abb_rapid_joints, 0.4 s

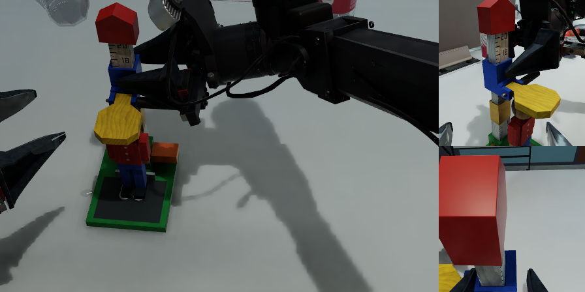R joints 29 130 102 -2 -56 -26, 442 100 167, 1 96 -27, 100 -2 -2, 38. L joints 3 94 25 68 54 3, 363 186 166, 63 -77 -4, -77 -64 1, 68. Camera -31 -29 623, 63 5 -77, 7 -100 0
T_ROB_R: MoveAbsJ [29.4,130.0,102.0,-1.7,-56.2,-26.5], vmax, fine, tool0;
T_ROB_R: g_MoveTo 37.9;
T_ROB_L: MoveAbsJ [3.5,93.9,24.7,67.7,54.3,2.8], vmax, fine, tool0;
T_ROB_L: g_MoveTo 68.3;

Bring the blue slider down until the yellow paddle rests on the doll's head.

T_ROB_R: MoveAbsJ [28.1,128.4,100.3,-2.8,-57.9,-28.3], vmax, fine, tool0;
T_ROB_R: g_MoveTo 39.1;
T_ROB_L: g_MoveTo 69.3;
